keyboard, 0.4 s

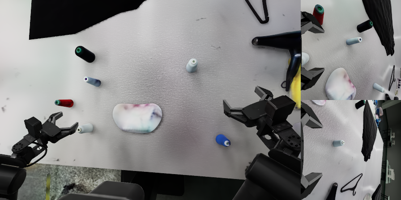R 220 560 62, -32 57 76, 92 1 39, 107. L -486 631 -38, 32 76 57, 87 1 -49, 89. Camera 792, -16 98 7, 99 16 0

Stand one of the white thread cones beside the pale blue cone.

L> a17 f21 s73 k7 e6 j4 x5
